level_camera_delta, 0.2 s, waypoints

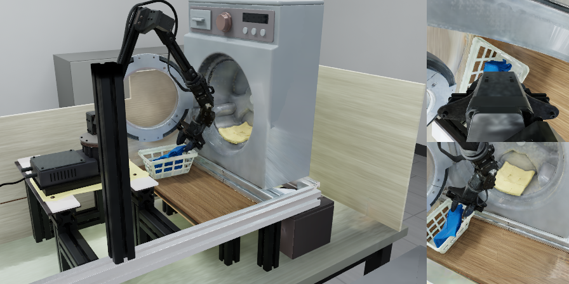R -79 411 1134, -40 86 32, 69 51 -50, 25. Camera 497, 0 33 94, 100 0 0

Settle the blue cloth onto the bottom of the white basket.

R497504502500500500501
